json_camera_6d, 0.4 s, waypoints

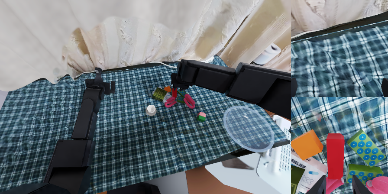R 179 -45 611, 0 49 87, 99 10 -6, 30. L -242 -86 636, -7 -46 88, 99 8 12, 99. Base. Camera 573, 1 -50 -87
{"right": {"position": [0.179, -0.045, 0.611], "rotation": [0.112, -0.868, 0.483, 0.994, 0.095, -0.058], "gripper": 0.030}, "left": {"position": [-0.242, -0.086, 0.636], "rotation": [0.131, -0.883, -0.451, 0.989, 0.084, 0.123], "gripper": 0.099}, "base": [0.000, 0.000, 0.000]}

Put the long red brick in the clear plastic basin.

{"right": {"position": [0.175, -0.044, 0.612], "rotation": [0.110, -0.867, 0.487, 0.994, 0.096, -0.054], "gripper": 0.031}, "left": {"position": [-0.242, -0.086, 0.636], "rotation": [0.131, -0.883, -0.451, 0.989, 0.084, 0.123], "gripper": 0.099}, "base": [0.000, 0.000, 0.000]}
